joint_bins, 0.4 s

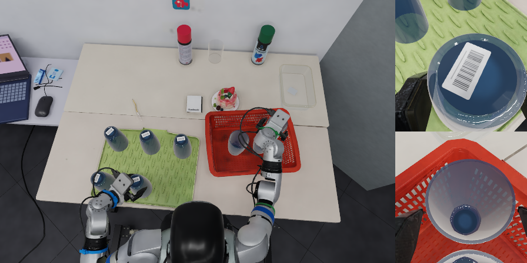R joints -61 -33 -5 30 65 56 -63, 428 -291 129, 60 -47 -65, -60 -80 1, 81. L joints 26 52 42 -38 -36 45 -55, 202 221 110, 59 -54 -60, -67 -75 1, 64. Camera 20 8 1015, 39 0 -92, 2 -100 0

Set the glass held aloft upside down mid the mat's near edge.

121 127 137 152 116 115 150 255 128 126 123 130 132 123 128 149
